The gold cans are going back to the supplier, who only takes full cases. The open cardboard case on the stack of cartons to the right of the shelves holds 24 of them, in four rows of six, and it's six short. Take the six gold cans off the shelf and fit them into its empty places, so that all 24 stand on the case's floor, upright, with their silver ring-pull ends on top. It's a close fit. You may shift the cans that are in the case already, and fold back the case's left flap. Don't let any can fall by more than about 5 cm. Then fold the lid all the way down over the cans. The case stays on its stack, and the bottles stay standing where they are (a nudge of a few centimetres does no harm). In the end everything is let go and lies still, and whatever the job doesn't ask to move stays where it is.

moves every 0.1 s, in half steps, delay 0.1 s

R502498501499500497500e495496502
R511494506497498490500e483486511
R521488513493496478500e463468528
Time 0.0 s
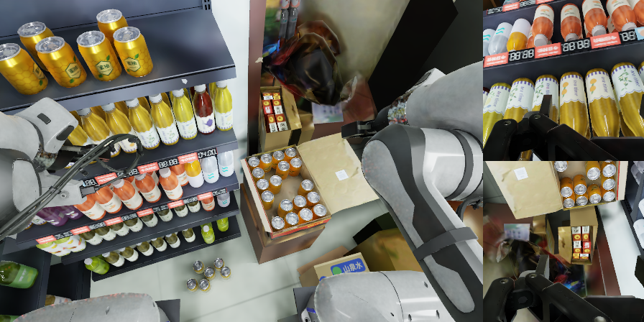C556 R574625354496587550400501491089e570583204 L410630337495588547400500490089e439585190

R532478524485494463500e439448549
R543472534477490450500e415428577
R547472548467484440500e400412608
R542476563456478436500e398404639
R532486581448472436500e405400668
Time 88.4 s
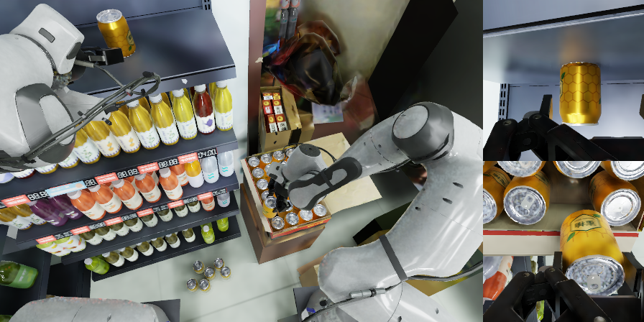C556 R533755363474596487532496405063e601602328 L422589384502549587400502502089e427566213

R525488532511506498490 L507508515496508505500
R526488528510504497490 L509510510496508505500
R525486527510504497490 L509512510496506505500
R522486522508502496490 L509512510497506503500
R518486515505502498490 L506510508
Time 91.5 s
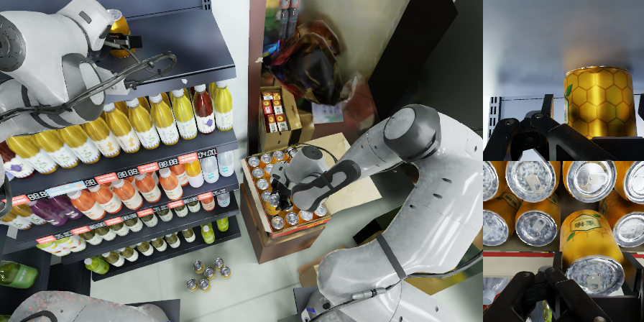C556 R537761368475596492530500405063e600607331 L424597408504551586400500505076e425558241

R498538499 L500500506502498501460
R498546499 L502500505500500500460
R497554501 L501500503500500500460
R497556501 L502500501500500500460
R497556503
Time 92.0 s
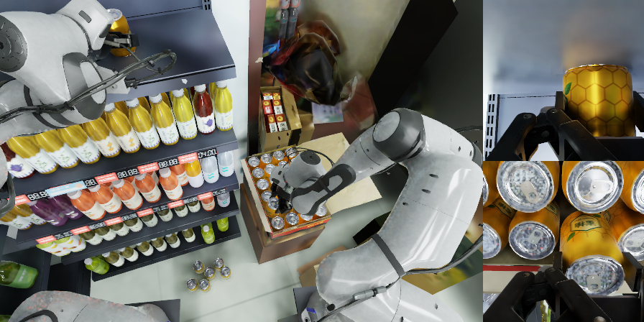C556 R537769368475596492531500405063e598613335 L424597409504550587400500505066e425558242

R497548503 L503492499
R497538503 L501482498
R497522503 L501468492
R499508504 L499454485
R499500502500502500514 L501452460
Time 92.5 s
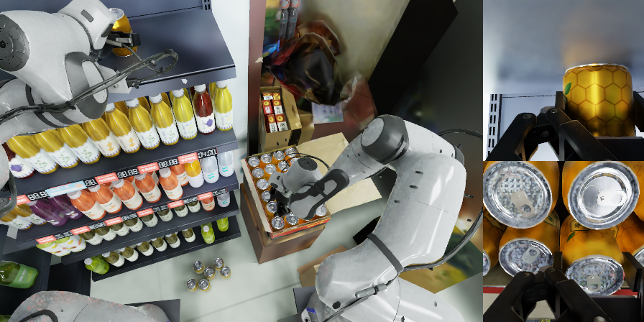C556 R537777368475596492531500405063e596619338 L425596409505550587400500505066e425558240

R501496503500502500511 L505454436
R501496503500502500511 L509464406
R502496501501502498505 L513474382
R503480497 L515486357
R504462493 L516494341
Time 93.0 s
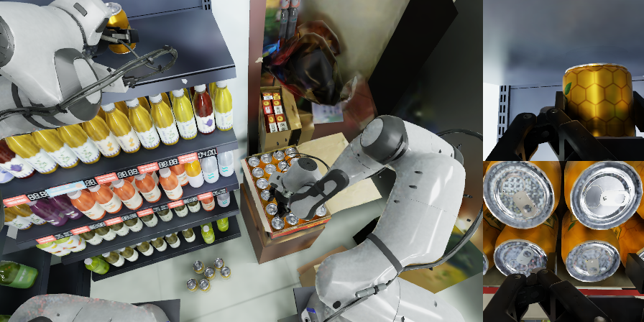C556 R537777368474596492530500405074e596618337 L428590400505550587400500506066e427561230

R506428489 L518496329
R505396487 L518498322
R508354484 L519500319
R516328478494498498500 L519502320
R525310475489492501500 L539516336497498501490
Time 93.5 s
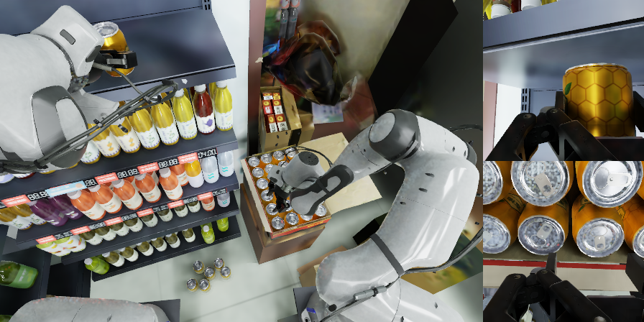C556 R534762372472596495529504404074e600609331 L433589375507551586400500508066e428571206

R531302472486484504500 L557528350495502502490
R532300473485480507500 L580544382492508506490
R532304473485476512500 L595554408487514506490
R527310475485474514515 L609560436485518506490
R522314480485474514515 L615562453484522505490
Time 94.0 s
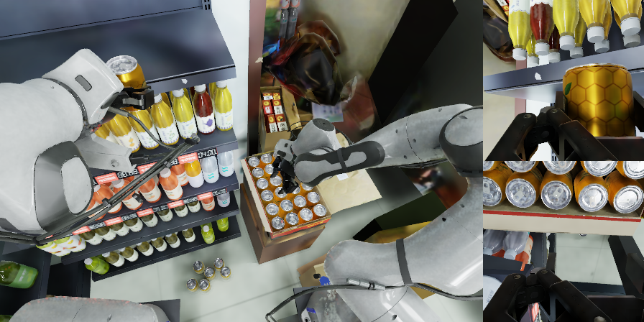C556 R537726375468594488536500407077e613592312 L449596355511556582401496516066e428584190

R516316484487474514511 L619562467482522502490
R512316489487472514500 L620562475480524502490
R512314496486472516500 L622560484480524504490
R512312502486472516500 L622560489480524504490
R511308506487474519500 L625558494479524506490
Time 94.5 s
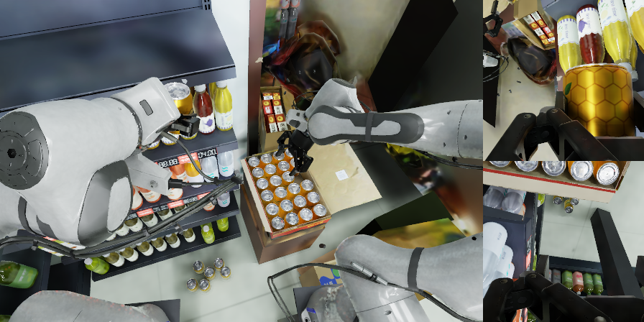C556 R539693376463590477547497412089e619585298 L472608351522566572406494534066e421581194

R508306507487474521500 L626552496480522504490
R504302506487474525500 L628550501480522504490
R504300506487472527500 L629548506480524504490
R498298499487472527500 L628548514480524504490
R494296494487472527500 L628550520479524506490
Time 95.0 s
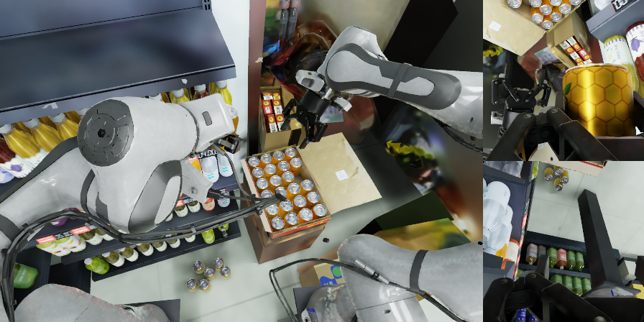C556 R540660380459585467557496418089e619583295 L495621348530576558414495550066e421571208

R477298480487470527500 L622550533481524506490
R465300467487470527500 L618550544483526507490
R450322447489470526500 L599544557485524506490
R442342434490472524500 L584538564486522504490
R448380429491476520500 L562526561489516502490
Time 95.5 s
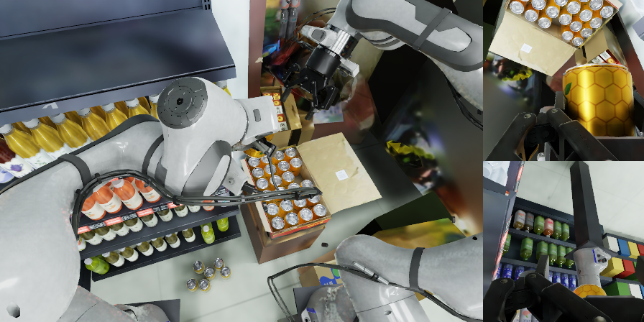C556 R533628376455578457567498426089e616582298 L515632353534583544423498563066e426561228

R456410430490482516500 L546516556491514501490
R476440447492486512500 L527500539496508499490
R491460463494490511500 L513490523
R501470473495492509500 L504482512
R502474475495492509500 L498478506
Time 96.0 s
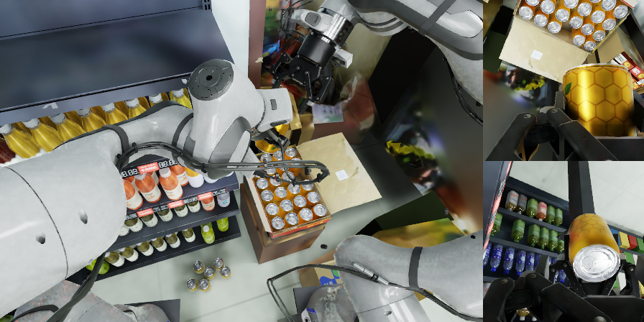C556 R527620370454576453571499430089e615581298 L521637360535585538426501568066e432558241

R502474475495492509500 L495478502
R502474475495492509500 L493482502
R505478480497494508500 L492488499
R508484488500494506500 L493494496
R508490494 L496498494
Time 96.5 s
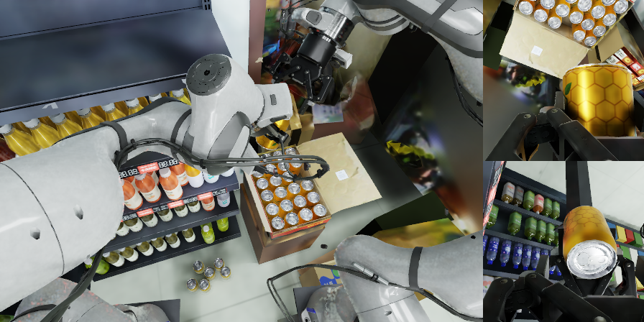C556 R527618367453573450573499431089e615581298 L521634361537585539426501568066e431558241

R507496498 L496502494
L496504494
L495506496
L495506496
L495506496
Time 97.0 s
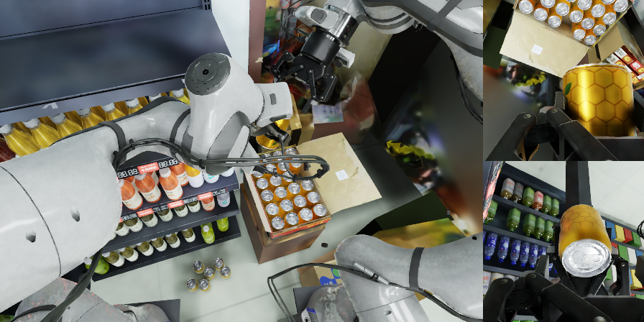C556 R528617367453572450574501432089e615581297 L521634360537585539427501568066e431558241

L495504496
L496502499
hold
hold
hold
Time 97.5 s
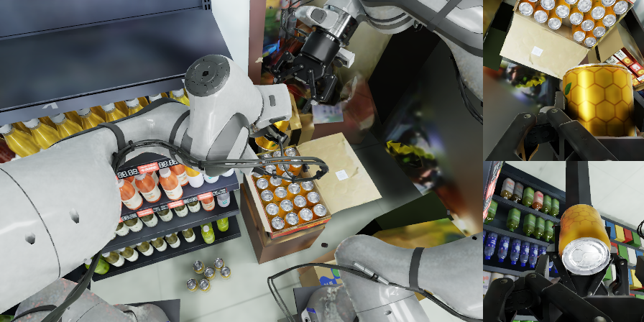C556 R528617367453572450574501432089e615581297 L521634360536585539427501568066e431558241

hold
R490514492
R480528485
R472540476
R469546475
R471542480
R478536484503506499500
R484524492504506501500
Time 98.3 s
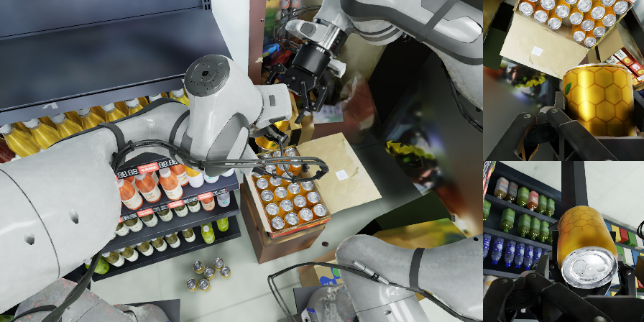C556 R524623362455572448575499434089e616581296 L521634360536585539427501568066e431558241

R490514499504506501500
R493508502504506501500
R492504504504506501500
R492504504504504501460
R492504506504504501460
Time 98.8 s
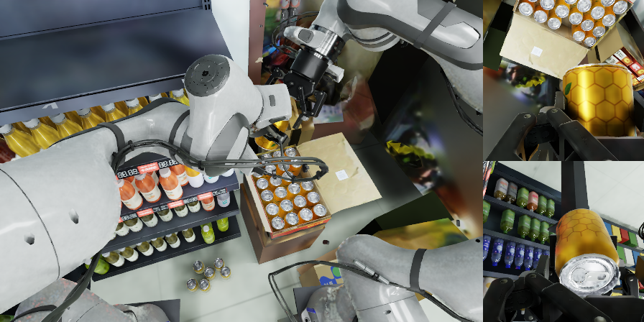C556 R523625362454572448574499433086e616581295 L521634360536585539427500568066e431558241

R492504504502504501460
R495502502502502501460
R497500501500502500460
R500500500500502500460
R500500500500502500460
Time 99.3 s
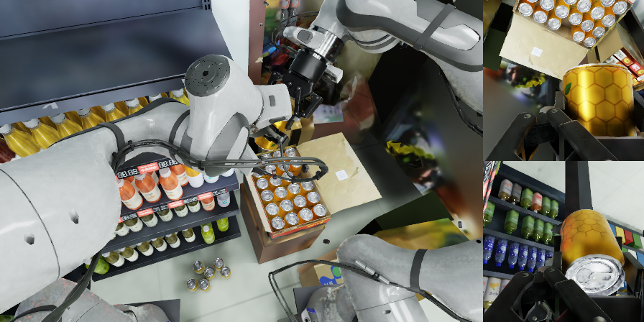C556 R522625362453573450574500432064e616581295 L520634360536585539427500568066e431558241

R500500500500502500460
hold
hold
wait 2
L500498500500498500523
L499496497500498500523
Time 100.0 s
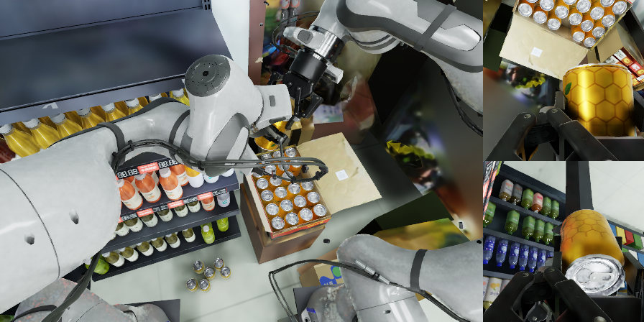C556 R522625362453573450573501432064e617581294 L520634360536585539427500568066e431558240

R508506509 L495494496500498500523
R516510516 L494494492500500500516
R531520534 L494498485499502502507
R541530548 L492502480
R553548562502498501490 L488502475
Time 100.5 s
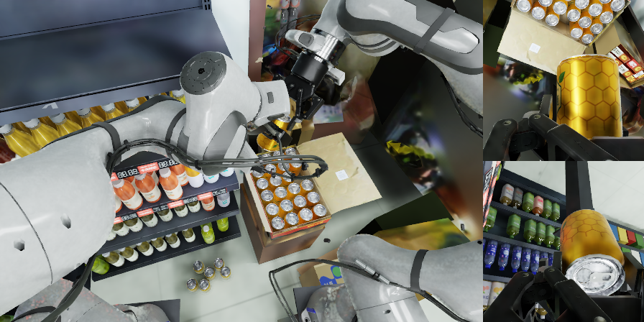C556 R527630365453574451571498429064e617582295 L519631360536584540426500567089e430558238

R558560572504498499490 L482502471
R560584578508502496490 L476500464
R559602581508504494490 L473500461
R561620580511508493490 L470498458
R560630578510508491490 L466498457
